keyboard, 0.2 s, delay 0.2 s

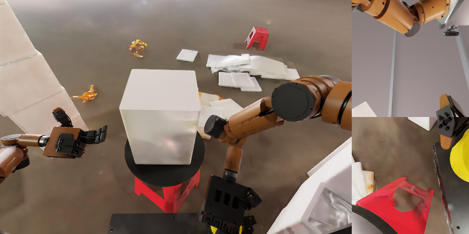R 194 720 166, 14 97 19, 81 -23 54, 89, tips -87 -59 159, -142 -168 144, -108 -179 148, -37 -90 43, -19 -109 36. L -402 467 425, 13 -99 -7, 78 15 -61, 151, tips -95 46 167, -181 205 115, -157 229 111, -37 90 43, -18 109 35. Base. Head 0 46. Camera 690, 1 72 69, 100 -1 0

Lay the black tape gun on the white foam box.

R> a8 r46 w8 e6 x2
